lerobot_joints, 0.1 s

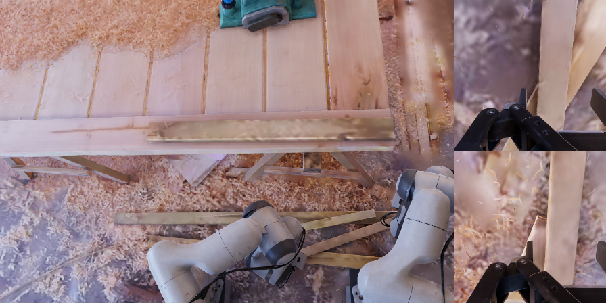R joints -19 83 -14 -110 -31 200 -104, 350 -553 111, 3 -10 -99, -92 -38 1, 69. L joints -57 84 -13 -116 -30 203 36, 129 0 104, -2 -2 -100, 93 38 -2, 70. Camera -5 -9 1986, 33 16 -93, 5 -99 -15
{"right_j1.pos": -19.4, "right_j2.pos": 83.4, "right_j3.pos": -14.0, "right_j4.pos": -110.4, "right_j5.pos": -31.3, "right_j6.pos": 199.9, "right_j7.pos": -104.3, "right_grip.pos": 79, "left_j1.pos": -56.7, "left_j2.pos": 84.1, "left_j3.pos": -13.4, "left_j4.pos": -116.0, "left_j5.pos": -29.8, "left_j6.pos": 203.0, "left_j7.pos": 36.4, "left_grip.pos": 80}

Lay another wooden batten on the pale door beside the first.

{"right_j1.pos": -20.9, "right_j2.pos": 83.4, "right_j3.pos": -13.2, "right_j4.pos": -110.6, "right_j5.pos": -31.6, "right_j6.pos": 200.3, "right_j7.pos": -104.1, "right_grip.pos": 79, "left_j1.pos": -58.6, "left_j2.pos": 84.1, "left_j3.pos": -12.3, "left_j4.pos": -115.4, "left_j5.pos": -30.4, "left_j6.pos": 202.6, "left_j7.pos": 36.3, "left_grip.pos": 79}
